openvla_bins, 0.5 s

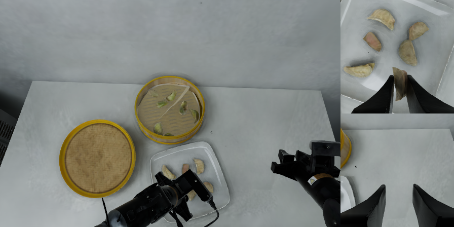R 315 108 573, 6 -30 95, 100 6 -5, 37. L 29 240 661, 27 24 93, 59 72 -36, 15. Camera 777, -1 -43 -90

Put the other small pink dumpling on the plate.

128 128 128 128 128 128 97 128 138 146 127 126 128 27
